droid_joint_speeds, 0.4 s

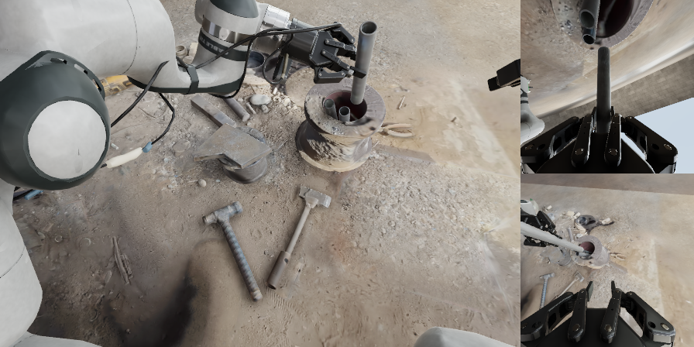R joints -19 -36 -3 -139 25 127 -48, 461 -414 467, 53 18 -83, 27 -96 -4, 42. L joints -4 27 -24 -91 -70 115 -45, 575 -192 417, -18 -94 -29, 87 -29 39, 31. Camera -16 -3 845, 59 3 -81, 3 -100 -2

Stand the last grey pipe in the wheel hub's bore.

[0.00, 0.00, 0.00, 0.00, 0.00, 0.00, 0.00, 0.53, -0.03, 0.23, 0.01, 0.15, 0.05, 0.01, 0.09, 1.00]
